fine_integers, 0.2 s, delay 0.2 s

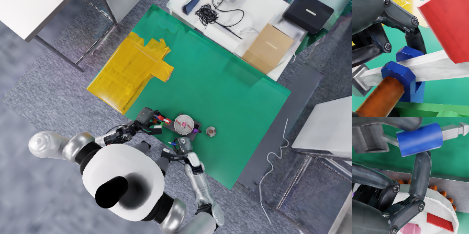R 262 -84 52, -20 36 -91, 86 52 2, 17, tips 69 131 57, 54 125 141, 33 96 74, 11 104 76, -12 113 68. L 331 90 113, 38 -45 -81, -92 -7 -39, 32, tips 48 -126 90, 3 -137 149, -10 -96 73, -31 -98 75, -50 -97 68. Camera 291 -68 1117, 11 7 -99, 59 -80 1
26174,-8405,5154,-13529,-24094,-3189,1748,6927,13127,5687,5376,12514,14066,3280,9558,7381,1085,10423,7614,-1153,11335,6755,33087,9015,11309,20576,-21153,9481,3197,4786,-12597,9031,335,-13706,14935,-1024,-9601,7329,-3087,-9754,7485,-5004,-9709,6828

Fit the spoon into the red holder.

26253,-8476,6912,-13538,-24090,-3220,761,6950,13123,5704,5376,12517,14068,3280,9558,7380,1085,10423,7614,-1153,11335,6755,32968,9114,11090,20613,-21126,9349,1696,4796,-12589,9053,336,-13701,14933,-1024,-9599,7336,-3087,-9754,7485,-5004,-9709,6828
